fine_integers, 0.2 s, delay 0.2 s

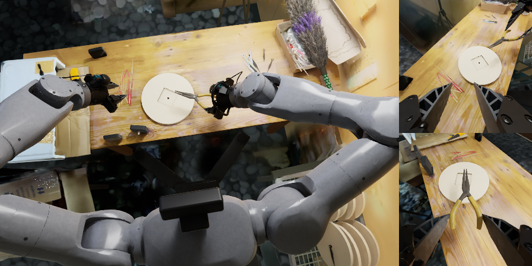R 380 -96 390, 26 51 -82, 89 -46 -1, 61. L 439 200 446, 31 -49 -82, -86 -52 -2, 42. Camera 97 -17 1287, 19 -3 -98, -15 -99 0
38024,-9619,38984,-23301,-14097,-7276,6147,43899,20028,44611,23935,-13572,7697,4248

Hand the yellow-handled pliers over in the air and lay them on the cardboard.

39141,-2153,41475,-18692,-18795,-5834,2090,39714,11332,45000,19146,-18402,6062,4216
